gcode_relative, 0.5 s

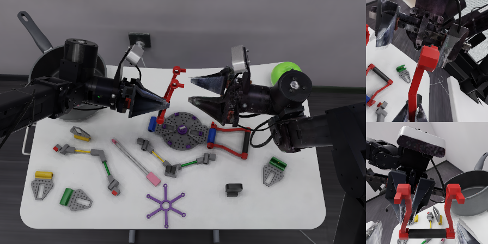R 377 -50 220, 12 99 5, 89 -9 -45, 66. L 355 16 207, -12 -98 -16, -72 -3 69, 6. Camera 19 -13 841, 42 -2 -91, 0 -100 2

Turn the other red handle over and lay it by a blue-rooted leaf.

T1 G91 G1 X-0.1 Y-0.2 Z0.4 A0.0 B0.2 C0.4 S66.5
T2 G91 G1 X-4.7 Y0.6 Z1.0 A-1.0 B0.4 C-0.3 S0.0
